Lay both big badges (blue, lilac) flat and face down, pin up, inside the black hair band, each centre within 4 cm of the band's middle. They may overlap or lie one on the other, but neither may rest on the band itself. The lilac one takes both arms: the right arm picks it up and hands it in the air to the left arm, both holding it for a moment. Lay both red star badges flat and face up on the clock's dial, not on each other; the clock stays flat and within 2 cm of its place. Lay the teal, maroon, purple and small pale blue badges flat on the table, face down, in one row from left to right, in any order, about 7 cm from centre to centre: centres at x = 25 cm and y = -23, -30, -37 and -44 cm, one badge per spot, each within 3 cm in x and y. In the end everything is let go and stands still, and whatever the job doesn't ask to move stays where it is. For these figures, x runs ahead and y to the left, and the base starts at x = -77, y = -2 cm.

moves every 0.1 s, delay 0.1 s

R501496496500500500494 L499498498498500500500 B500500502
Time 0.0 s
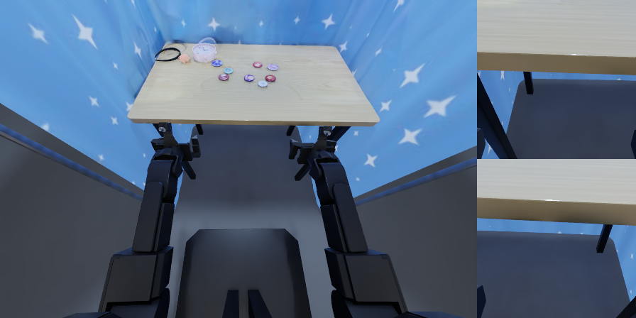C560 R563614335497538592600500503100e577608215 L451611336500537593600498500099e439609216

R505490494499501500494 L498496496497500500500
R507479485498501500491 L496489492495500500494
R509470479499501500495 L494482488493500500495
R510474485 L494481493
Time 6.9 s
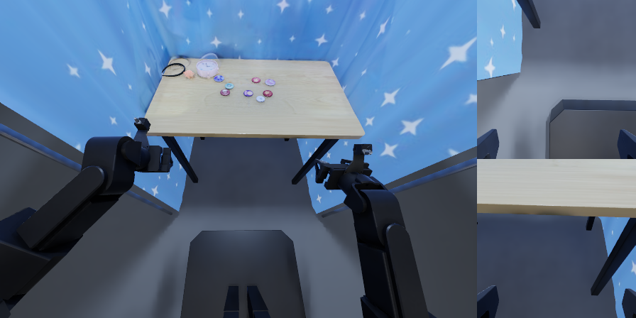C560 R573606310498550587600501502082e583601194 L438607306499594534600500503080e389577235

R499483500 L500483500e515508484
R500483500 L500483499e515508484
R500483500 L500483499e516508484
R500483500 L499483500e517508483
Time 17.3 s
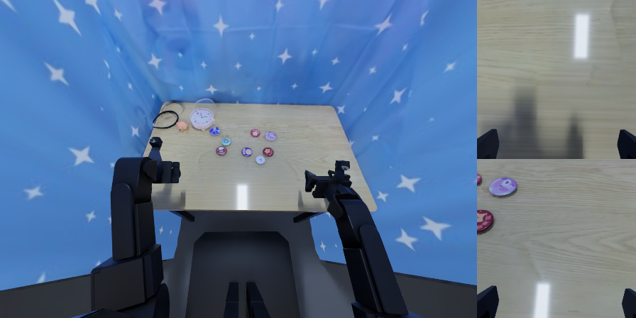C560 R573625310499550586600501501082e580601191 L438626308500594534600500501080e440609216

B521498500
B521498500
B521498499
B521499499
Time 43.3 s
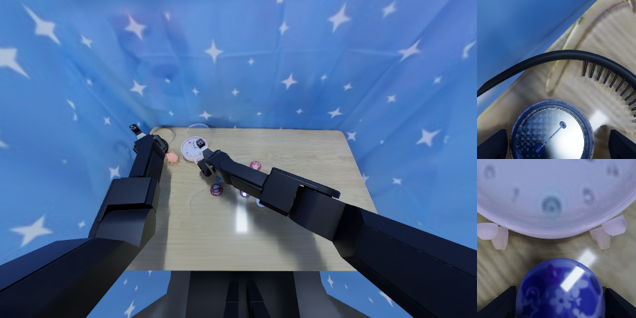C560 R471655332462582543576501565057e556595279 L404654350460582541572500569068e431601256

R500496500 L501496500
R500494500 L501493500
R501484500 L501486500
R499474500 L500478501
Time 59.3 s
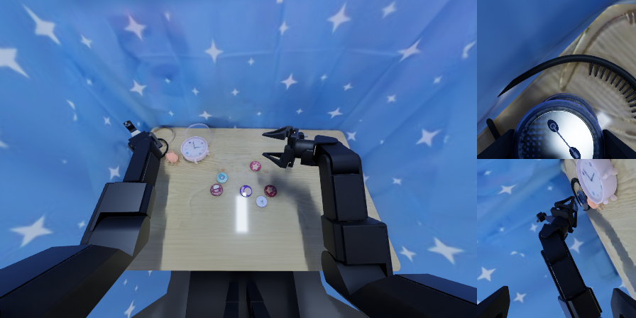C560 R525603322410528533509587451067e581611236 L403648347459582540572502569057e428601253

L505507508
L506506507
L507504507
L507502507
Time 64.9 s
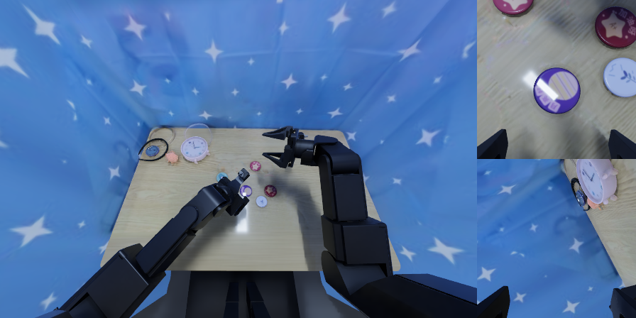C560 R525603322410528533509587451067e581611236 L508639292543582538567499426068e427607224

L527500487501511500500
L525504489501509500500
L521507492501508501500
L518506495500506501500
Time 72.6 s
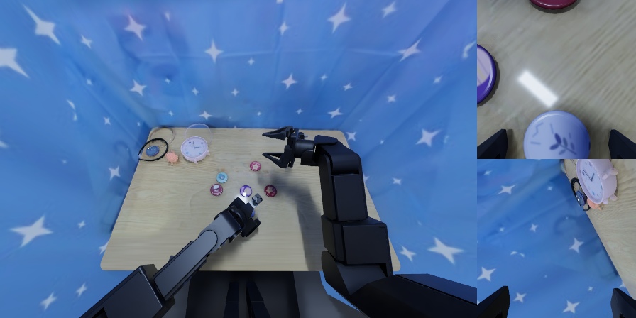C560 R525603322410528533509587451067e581611236 L517654279543582538565501424068e433608215

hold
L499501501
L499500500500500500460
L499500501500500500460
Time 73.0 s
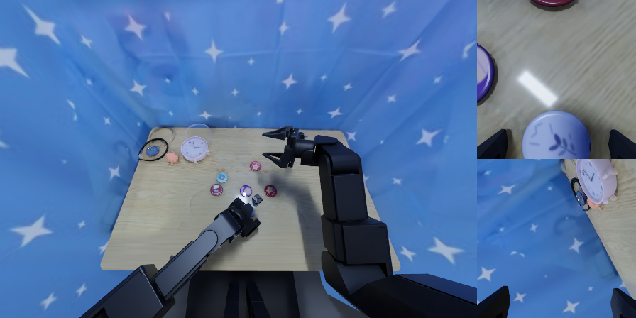C560 R525603322410528533509587451067e581611236 L517655279543582537565500424055e433608215

L499499501500500500460
L499499501500500500460
L499499501500500500460
L499499500500500500460
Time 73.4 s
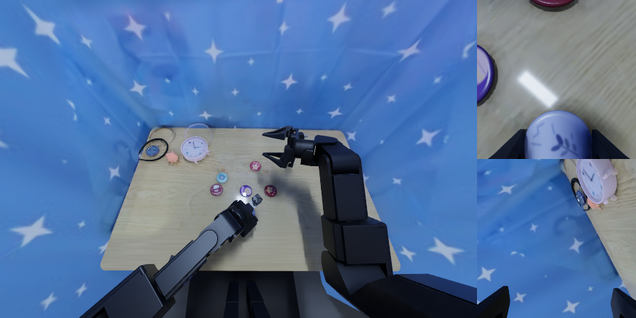C560 R525603322410528533509587451067e581611236 L517655279543582538565501424044e433608216

L499497500
L499494500
L500487502500500498490
L500481503501500497490
L501474508502500493490
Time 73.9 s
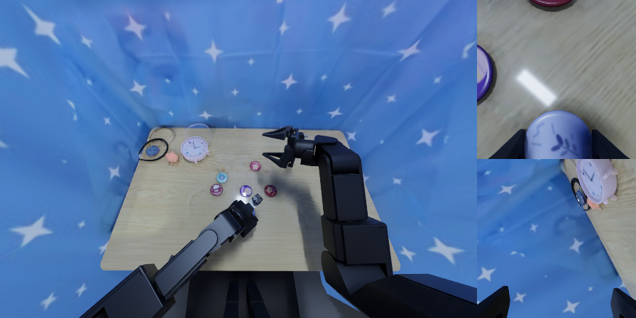C560 R525603322410528533509587451067e581611236 L517654279543582537565500424044e433608216

L499472512503499490490
L496473519504499486490
L497474521504500483490
L494477524505499484490
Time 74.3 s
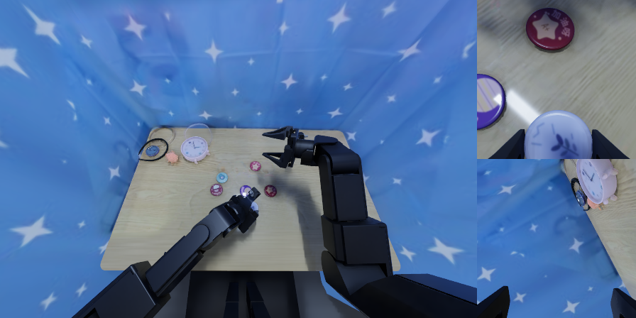C560 R525603322410528533509587451067e581611236 L519644284559570539563488424044e429607217

L495478524505499483490
L496481522504499483490
L494485522503499484490
L493486523502499484490
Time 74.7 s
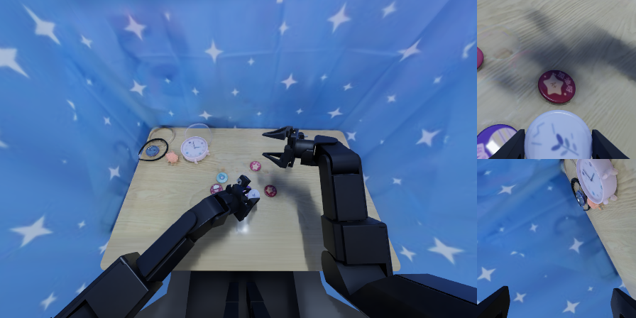C560 R525603322410528533509587451067e581611236 L520635291575551543559478423044e426606220

L493486523502499484490
L494486524503499484490e499499508
L494487523503499484490e501500509
L495487524502498483490
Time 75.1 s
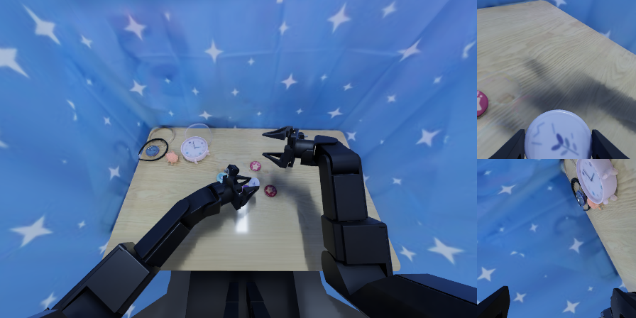C560 R525603322410528533509587451067e581611236 L519627299585528544552468421044e424605224

L499485523502499483490
R504498498 L499484523502498483490
R507497495 L498484523502498482490
R511496493 L499485522502499482490
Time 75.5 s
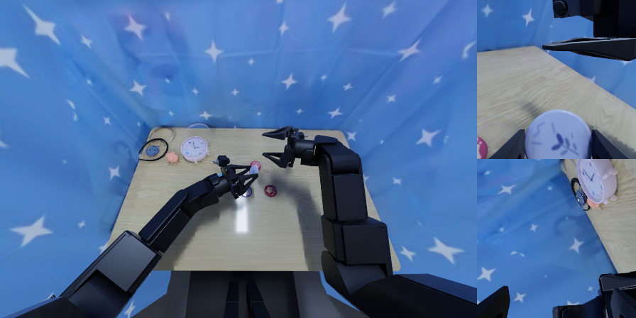C560 R525603322410528533509587451067e581611236 L519620307589503545542459419044e426605230

R513493493 L498486524502499483490
R513496492 L498485525501499482490
R512499493 L498486524501499483490
R508499494 L499494516500499490490
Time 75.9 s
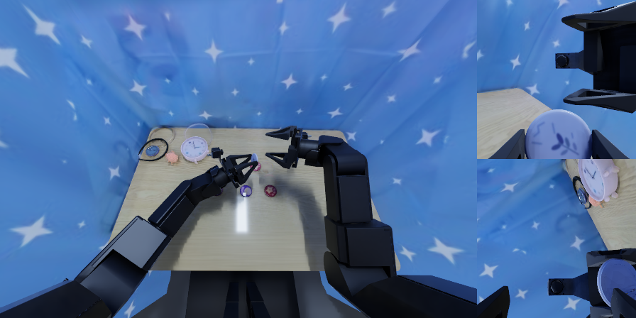C560 R527601320410527533508587451067e582610235 L519612315587477544530453417044e429606237

R504501498 L499494513500499492490
R500502500 L498491511501499489490
R498503500 L499490515501498489490
R498502500 L500493512500499493490
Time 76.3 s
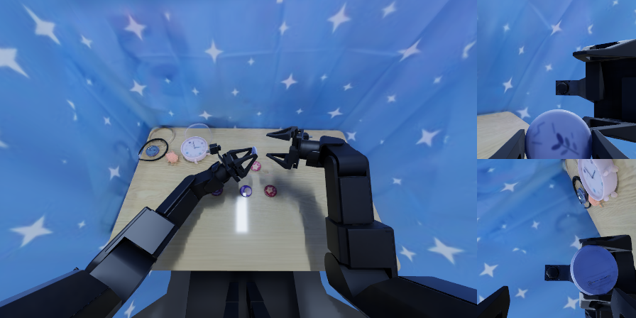C560 R528601320410527534508587451067e582610235 L519609319582464544523451416044e433606242

R497503501 L499495508500499495490
R496503502 L498495507500499494490
R495504502 L500494508501499494490
R494505502 L500493509501499495490
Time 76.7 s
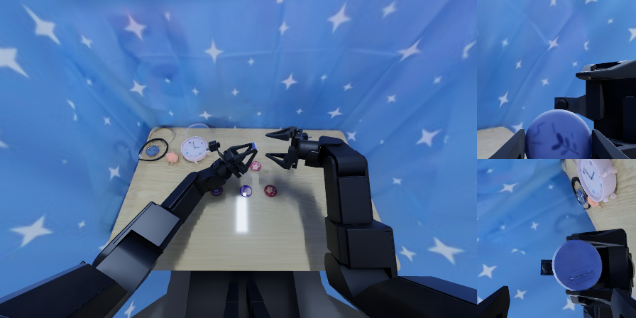C560 R527602320410528534509587451067e582610235 L519606322578455544519450415044e435606246

R495503502 L500496506
R496503502 L499497505500500497490
R497502502 L499496505500500495490
R497502502 L500497505500499497490
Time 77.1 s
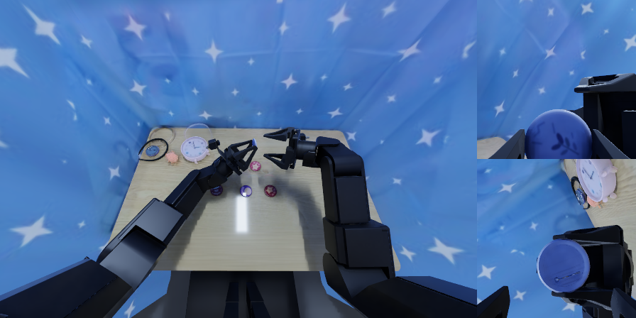C560 R526603320410528533509587451067e581611235 L518605324577452543517450415044e437606248

R498501502 L501498503
R499501502
R499500502
R499500502
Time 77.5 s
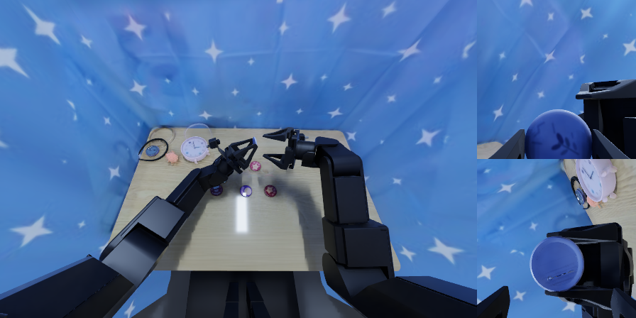C560 R525603321410528533509587451067e581611235 L519604325576451543516450415044e438606249

R498499502
R499499501
hold
hold
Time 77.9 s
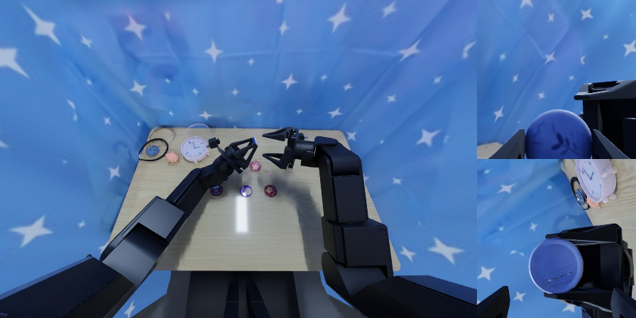C560 R525603321410528533509587451067e581611235 L519604325576451543516450415044e438606249

hold
R499500501
R497501502
R492502505
R489501507
R492500505
R494501504
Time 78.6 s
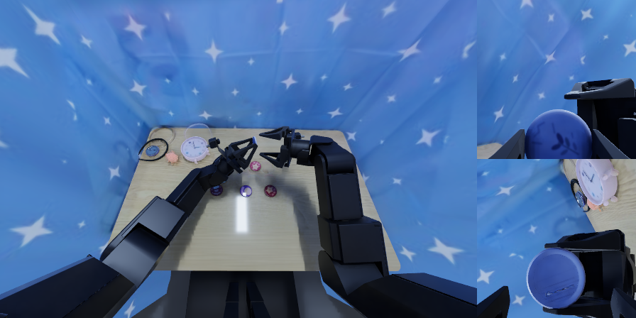C560 R522604323410528533509587451067e579611237 L519604325576451543516450415044e438606249

R494502504
R492501505
R494500503
R496500503
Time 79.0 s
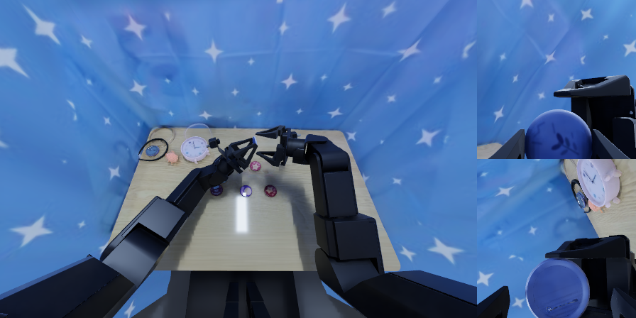C560 R520605324410528533509587451067e577611238 L519604325576451543516450415044e438606249

R496501503
R495500502
R496499501
R497500501
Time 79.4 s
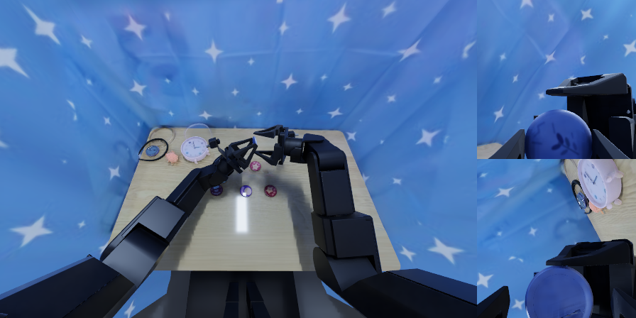C560 R518606325410528533509587451067e576611239 L519604325576451543516450415044e438606249

R498500501
R498499501
R499499501
R499499500500500500460
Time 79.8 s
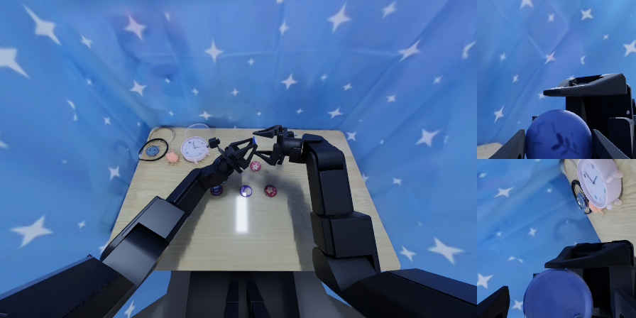C560 R518606325410528533509587451067e576611239 L519604325576451543516450415044e438606249

R499499500500500500460
R499499500500500500460
R499499500500500500460
R499498500500500500460
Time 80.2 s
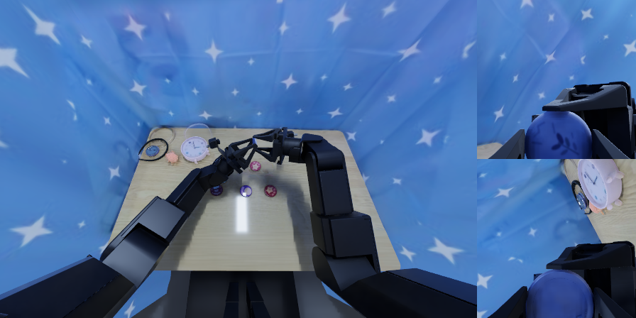C560 R518606325410528534509587451043e576611239 L519604325575451543516450415044e438606249

R499498500500500500460
hold
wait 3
L500499500500501500520
L500499500500500500520
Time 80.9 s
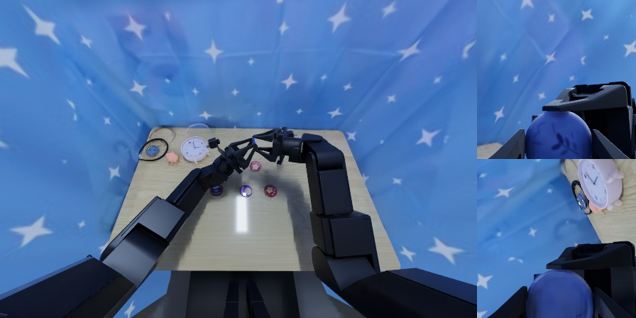C560 R518606326410528534509587451043e576611239 L518604325575451544516450415044e438606249

R502499500 L498499500500500500518
R505499501 L497498500
R513501502500501498490 L493500498500500501500
R521503502500502496490 L489501496500500503500
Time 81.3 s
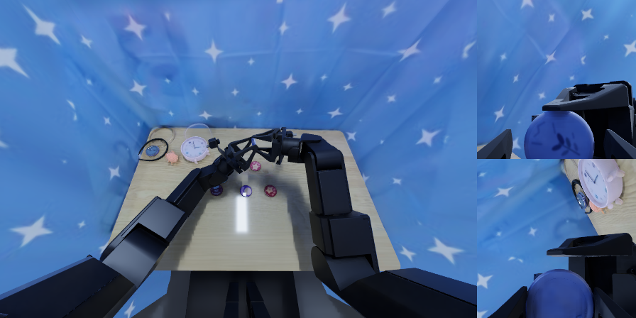C560 R517606325410528533509586450043e577611239 L519604325576451543516450415062e437606248

R532507502500503491490 L485505493499500507500
R544510503500504487490 L483506491498500510500
R548510502500505484490 L486507488498500513500
R546511501500505481490 L491507486499500515500
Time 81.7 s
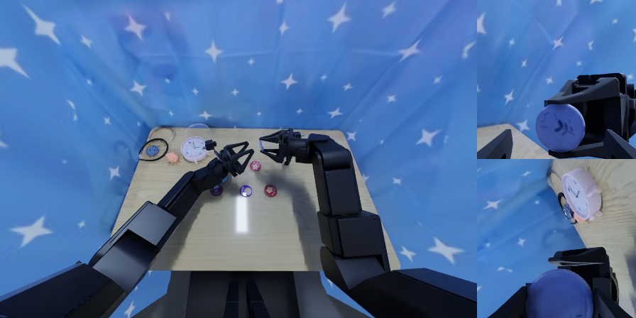C560 R528611326416541536519583448043e583609240 L514610322582465545524449417062e432606244

R532505500501503487490 L494500489500500509500
R530505499501502487490 L495500489500501510505
R535509499500504483490 L496506489499501515505
R533506499500503486490 L494502489499501511500
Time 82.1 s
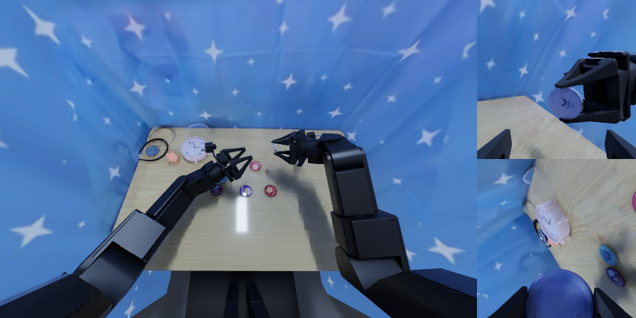C560 R538614326426555539530579446043e590607240 L513613319586479546532452419064e427605239

R533505499501502486490 L496503487499501511500
R535508499500503483490 L498506487499501514500
R531506499500503486490 L497503487500501511500
R532505500500503486490 L497505487499501511500e493497487
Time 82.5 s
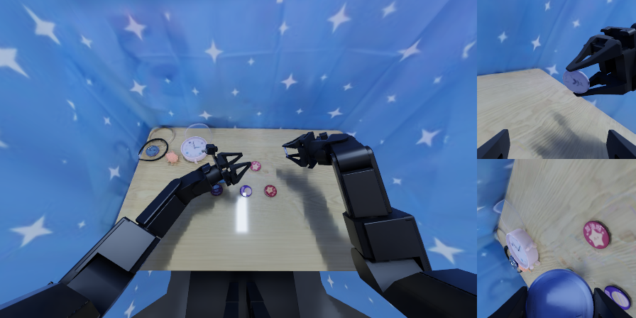C560 R551619326442570542543570443043e600604240 L512617315588498547542456421065e423604234

R535508499500503484490 L498508487498501515500
R532505499500502486490 L497503489499501511500
R534506499500503486490 L495501490500501511500
R535509499500503483490 L494507490500501516500
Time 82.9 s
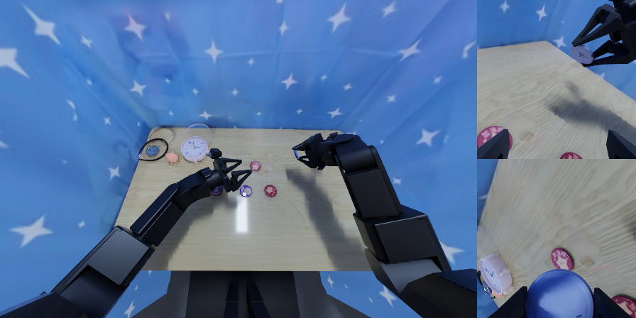C560 R560623326457579543552561440043e606600240 L511622311587517546549461422065e421603230

R531507498499502487490 L496503488500501511500
R533508498498503486490 L498503487499501511504
R538510499498504483490 L498509486498501515505
R533509499498503487490 L499503488499502510500
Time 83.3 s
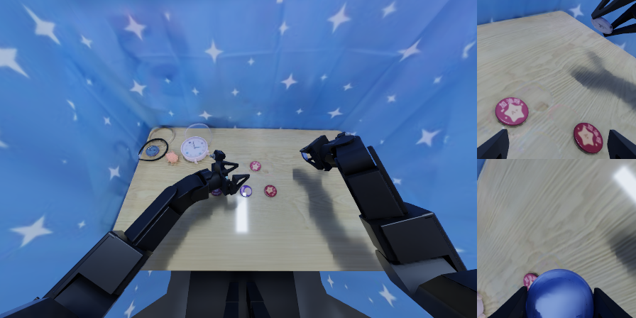C560 R569626326473585544559551438043e610598241 L510626308582533546556468423068e420603228

R537511499498504486490e511492498 L498504487499502511500
R540513498498505483490e509493499 L495509488498501516500
R530513496496504488490 L498504487499501511500
R535513496497504486490 L500503487499502511500
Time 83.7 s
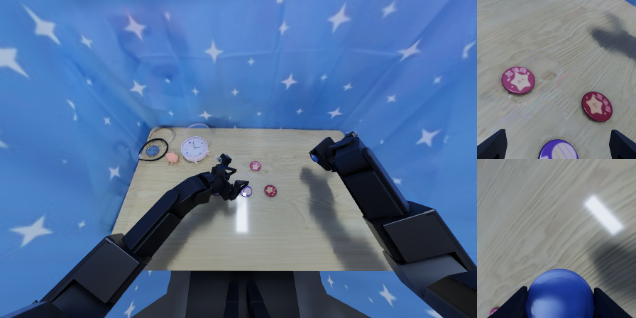C560 R580630326491589544565539434043e613596242 L509630304575549544561476424069e419603227

R543513498498504482490 L497508487498501515500
R536511497497504486490 L500503489499501510500e504501495
R537511496497504486490 L501503487499502510500
R541511499498504483490 L501507487498501514500
